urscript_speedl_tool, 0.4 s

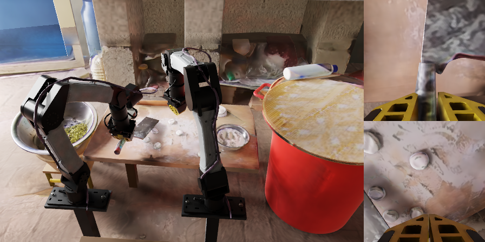R -21 709 957, 2 100 -1, 72 -2 -69, 0. L -225 766 868, -2 98 20, 98 6 -19, 16. Camera 839, 0 62 79, 100 1 0

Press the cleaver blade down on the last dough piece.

speedl(in_tool([-0.053, 0.027, -0.022, 0.05, 0.30, -0.19]), a=5) # right
rq_move(255) # right
speedl(in_tool([0.035, -0.128, 0.024, 0.08, 0.02, -0.29]), a=5) # left
rq_move(255) # left
